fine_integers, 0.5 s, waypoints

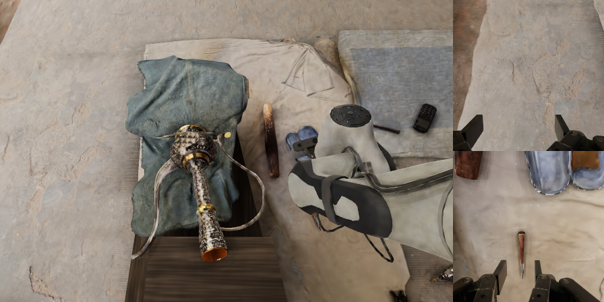R 355 -432 85, -18 -7 -98, 31 -95 1, 38. L 345 540 388, 45 1 -89, 2 -100 -1, 88. Camera 165 -211 872, 39 4 -92, 1 -100 -4
35520,-43188,8493,30487,4832,-2972,3782,34520,54001,38845,-30457,-209,-7206,8780

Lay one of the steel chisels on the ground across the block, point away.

34992,-43005,2483,30489,4828,-3161,3809,34520,54001,38846,-30456,-209,-7206,8780
